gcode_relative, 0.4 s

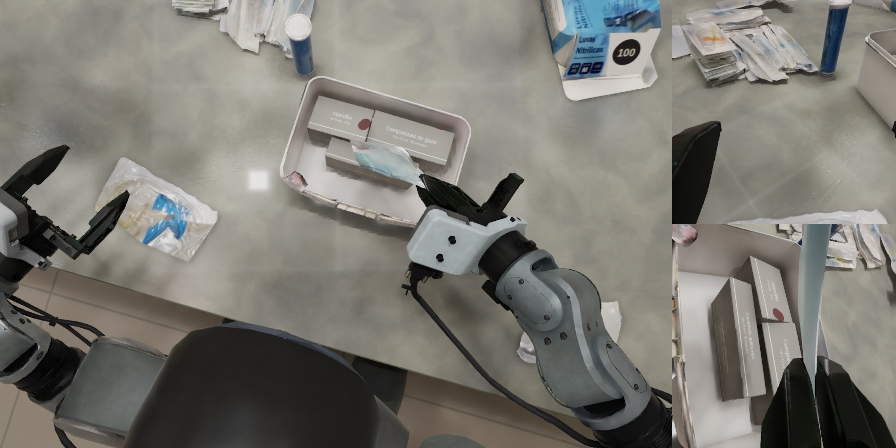R 260 -63 198, 47 70 -54, 84 -16 52, 3. L 158 288 172, 91 -32 -25, -32 -95 3, 82. Camera 157 4 695, 7 2 -100, 31 -95 0

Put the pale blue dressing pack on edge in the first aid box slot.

T1 G91 G1 X0.1 Y14.2 Z1.1 A-4.5 B6.3 C0.0 S0.0
